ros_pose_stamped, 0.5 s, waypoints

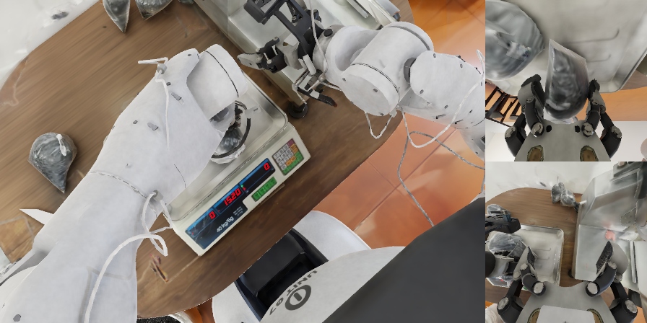R 457 -243 297, 82 12 -56, 17 -99 3, 120. L 397 -82 164, -1 -1 -100, -3 -100 1, 82. Camera 225 -1 875, 14 -12 -98, -65 -76 0
right_pose: {position: {x: 0.4574, y: -0.2430, z: 0.2967}, orientation: {x: -0.879, y: -0.081, z: -0.469, w: 0.025}}
right_gripper: {position: 0.1202}
left_pose: {position: {x: 0.3967, y: -0.0820, z: 0.1638}, orientation: {x: 1.000, y: -0.014, z: -0.003, w: 0.003}}
left_gripper: {position: 0.0816}

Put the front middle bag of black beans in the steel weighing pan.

left_pose: {position: {x: 0.3998, y: -0.0810, z: 0.1607}, orientation: {x: 1.000, y: -0.010, z: 0.003, w: 0.002}}
left_gripper: {position: 0.1060}
